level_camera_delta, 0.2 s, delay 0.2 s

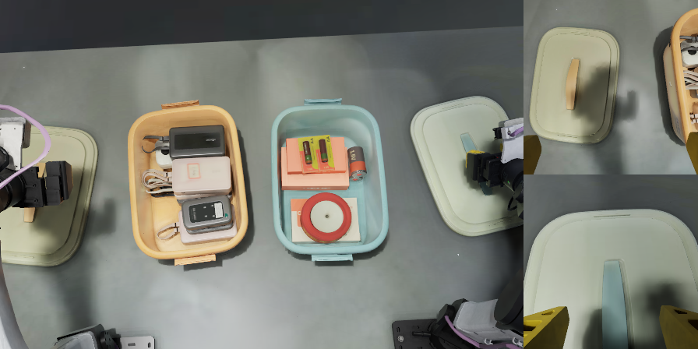R 476 1029 401, -16 67 72, 98 0 22, 62. L -376 806 273, -4 87 49, 100 3 4, 94. Camera 1118, 0 95 32, 100 0 0

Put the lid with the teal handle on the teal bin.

R500509503503497503499
